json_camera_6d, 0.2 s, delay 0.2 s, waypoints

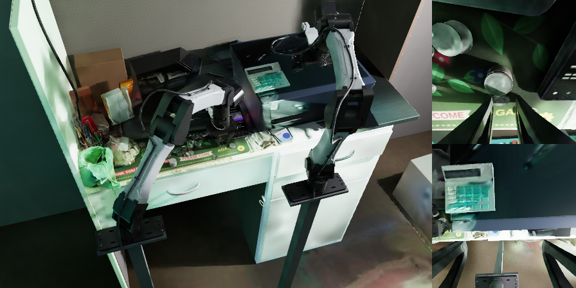R 305 -255 1309, -11 28 95, 97 -18 17, 98. L 20 -9 1474, 2 67 74, 94 -27 22, 30. Camera 1102, 0 -67 -74
{"right": {"position": [0.305, -0.255, 1.309], "rotation": [-0.223, -0.943, 0.247, 0.968, -0.185, 0.167], "gripper": 0.098}, "left": {"position": [0.020, -0.009, 1.474], "rotation": [-0.344, -0.692, 0.635, 0.939, -0.267, 0.218], "gripper": 0.030}}

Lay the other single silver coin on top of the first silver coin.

{"right": {"position": [0.305, -0.255, 1.309], "rotation": [-0.222, -0.943, 0.247, 0.968, -0.185, 0.167], "gripper": 0.098}, "left": {"position": [0.020, -0.042, 1.437], "rotation": [-0.349, -0.694, 0.629, 0.937, -0.256, 0.237], "gripper": 0.029}}
